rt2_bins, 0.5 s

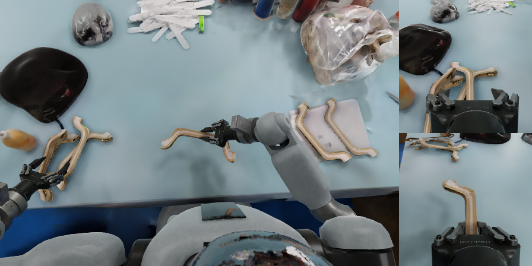R 342 17 77, 17 69 -71, 97 -25 -1, 23. L 268 505 133, 67 -22 -70, -31 -95 0, 84. Camera 107 37 1015, 25 -2 -97, -6 -100 0

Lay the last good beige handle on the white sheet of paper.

0 134 22 129 128 128 87 255 116 131 135 128 128 128 1
